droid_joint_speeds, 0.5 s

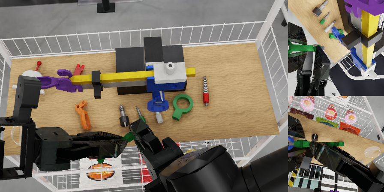R joints -94 -16 122 -120 -59 59 -33, 463 37 120, 67 33 -66, 60 28 75, 26. L joints -21 38 -21 -99 62 67 -29, 449 71 123, 16 -85 -50, -60 -49 64, 14. Camera 239 38 774, 43 -3 -90, -8 -100 0

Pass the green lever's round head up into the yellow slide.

[0.02, -0.01, -0.03, 0.00, 0.01, 0.03, 0.01, 1.00, 0.00, 0.00, 0.00, 0.00, 0.00, 0.00, 0.00, 0.71]
